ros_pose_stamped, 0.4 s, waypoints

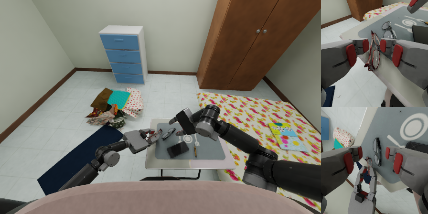R 497 -109 96, 32 26 -91, -77 -49 -41, 79. L 483 34 27, 53 -61 -59, -77 -63 -4, 34. Base. Camera 78 2 829, 65 -1 -76, -1 -100 0
right_pose: {position: {x: 0.4968, y: -0.1090, z: 0.0962}, orientation: {x: -0.859, y: 0.467, z: -0.081, w: 0.195}}
right_gripper: {position: 0.0785}
left_pose: {position: {x: 0.4826, y: 0.0344, z: 0.0268}, orientation: {x: 0.801, y: -0.389, z: 0.418, w: 0.180}}
left_gripper: {position: 0.0340}
base: {forward: 0.0000, left: 0.0000, turn_left: 0.000}

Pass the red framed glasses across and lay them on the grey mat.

right_pose: {position: {x: 0.4968, y: -0.1089, z: 0.0962}, orientation: {x: -0.859, y: 0.467, z: -0.082, w: 0.195}}
right_gripper: {position: 0.0779}
left_pose: {position: {x: 0.4808, y: 0.0357, z: 0.0255}, orientation: {x: 0.802, y: -0.389, z: 0.417, w: 0.181}}
left_gripper: {position: 0.0491}
